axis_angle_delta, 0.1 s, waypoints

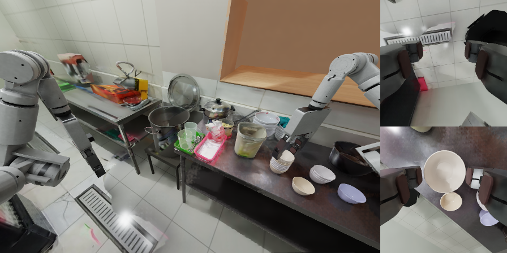R 532 -521 144, 0 0 -100, 23 -97 0, 101. L 443 440 151, -7 -3 -100, -66 -75 7, 102. Base. Camera 56 2 673, 81 -1 -59, -1 -100 1

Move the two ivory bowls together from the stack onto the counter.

right position: 0.0 0.0 -1.8; rotation: 0.14 -0.88 0.46 0.4; gripper: 10.1
left position: 0.0 -0.1 0.0
base: 0.0 0.0 0.1
